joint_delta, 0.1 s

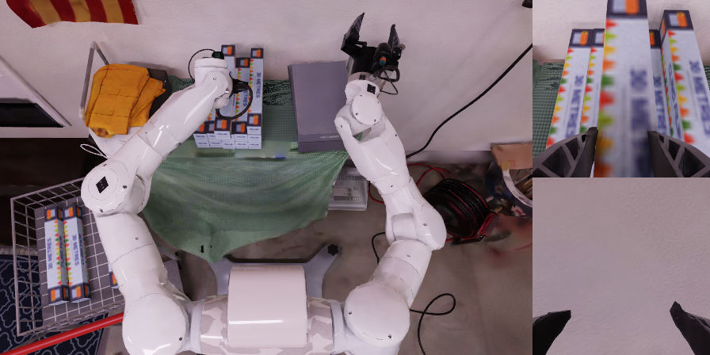R joints -30 -53 50 -89 66 9 -49, 690 -270 379, 95 -25 16, -20 -94 -29, 88. L joints -7 -61 -6 -71 -142 44 68, 639 124 198, 58 0 -82, -1 -100 0, 37. Camera 18 1 1024, 38 0 -93, 0 -100 0

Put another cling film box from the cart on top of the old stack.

L490420543629527520427463
